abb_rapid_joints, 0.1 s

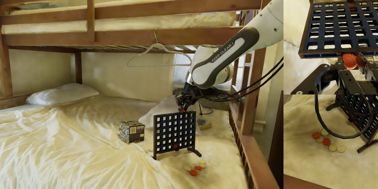R joints -7 15 -8 -117 -7 157 14, 675 -177 330, 40 -18 -90, 38 93 -2, 30. Camera 189 596 572, 71 -68 -19, -69 -72 4
MoveAbsJ [-6.9,14.8,-7.6,-116.8,-6.8,157.0,14.4], vmax, fine, tool0;
g_MoveTo 29.8;

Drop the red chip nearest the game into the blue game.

MoveAbsJ [-7.0,14.6,-7.4,-115.7,-6.6,155.5,14.1], vmax, fine, tool0;
g_MoveTo 0.0;
